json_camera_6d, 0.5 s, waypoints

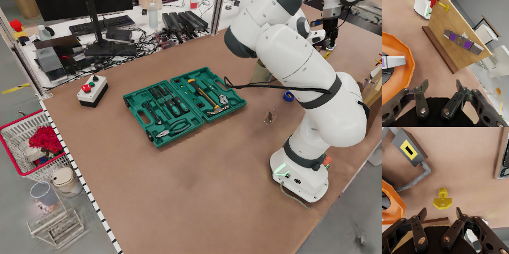R 841 -485 1332, 19 87 46, 82 -40 40, 83. L 618 -251 1057, 60 71 37, 15 36 -92, 81. Camera 757, 8 -64 -76
{"right": {"position": [0.841, -0.485, 1.332], "rotation": [-0.532, -0.298, 0.793, 0.824, -0.398, 0.404], "gripper": 0.083}, "left": {"position": [0.618, -0.251, 1.057], "rotation": [0.790, -0.603, -0.110, 0.146, 0.360, -0.922], "gripper": 0.081}}

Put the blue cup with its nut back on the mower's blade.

{"right": {"position": [0.841, -0.485, 1.332], "rotation": [-0.532, -0.298, 0.792, 0.824, -0.397, 0.404], "gripper": 0.083}, "left": {"position": [0.535, -0.196, 1.126], "rotation": [0.900, -0.144, -0.411, -0.185, 0.727, -0.661], "gripper": 0.076}}
